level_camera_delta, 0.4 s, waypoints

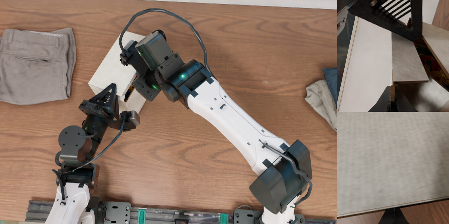R -75 706 317, -47 80 37, 61 -1 80, 0. L -145 693 277, 34 6 94, 26 95 -15, 3. Camera 921, 0 96 30, 100 0 0

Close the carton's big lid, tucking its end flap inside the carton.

R505502496499500499500 L500500500500500500497
